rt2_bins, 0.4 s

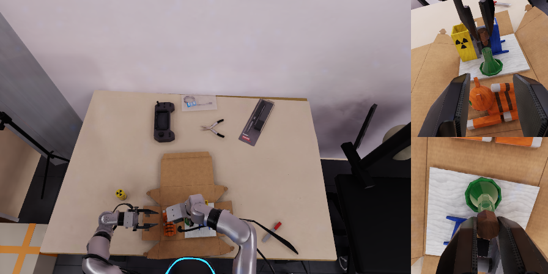R 275 33 85, -6 16 -99, 96 29 -1, 17. L 255 159 109, 10 -97 -21, -97 -5 -25, 35. Camera 67 -23 1098, 48 1 -87, 5 -100 2

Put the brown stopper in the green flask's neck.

0 128 131 126 124 124 128 253 128 128 128 128 128 127 142
